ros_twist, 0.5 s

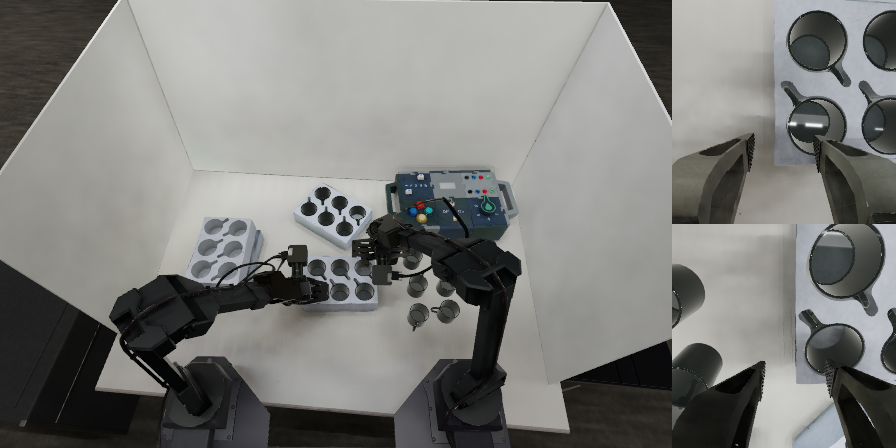R 350 -122 89, 1 1 -100, 2 100 1, 44. L 263 82 85, 34 -2 -94, -2 -100 1, 46. Camera -104 -24 1030, 53 2 -85, 0 -100 -2

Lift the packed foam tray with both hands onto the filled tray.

right_twist: {linear: {x: 0.002, y: 0.000, z: -0.067}, angular: {x: 0.00, y: 0.00, z: 0.01}}
right_gripper: {position: 0.044}
left_twist: {linear: {x: 0.020, y: -0.002, z: -0.063}, angular: {x: 0.00, y: 0.00, z: -0.01}}
left_gripper: {position: 0.046}
